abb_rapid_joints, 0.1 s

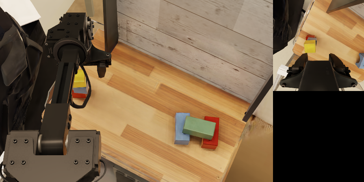R joints 28 5 19 1 66 -2, 262 145 129, -1 -2 -100, 49 -87 1, 49. Camera -15 -110 870, 35 19 -92, 47 -88 0
MoveAbsJ [27.9,4.7,19.2,0.8,66.3,-1.6], vmax, fine, tool0;
g_MoveTo 49.1;

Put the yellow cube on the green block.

MoveAbsJ [30.4,6.1,18.7,1.2,64.8,-0.8], vmax, fine, tool0;
g_MoveTo 47.9;
